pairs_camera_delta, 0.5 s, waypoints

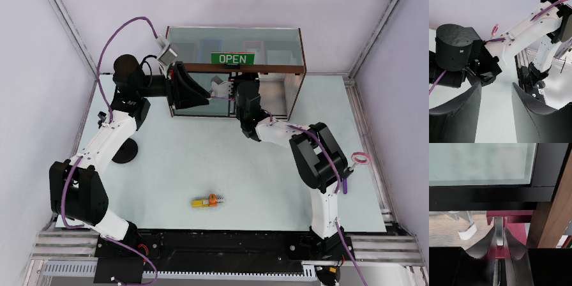R 133 -248 969, 1 -86 51, 0 -51 -86, 8. L -26 -123 747, 100 -1 -8, -5 62 -78, 33. Camera 955, -2 -51 -86

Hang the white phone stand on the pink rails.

R: position x=+1 y=+10 z=-10 rotation rx=+1.7 ry=+0.3 rz=+0.8 grip=+20 | L: position x=+0 y=+0 z=+0 grip=+1
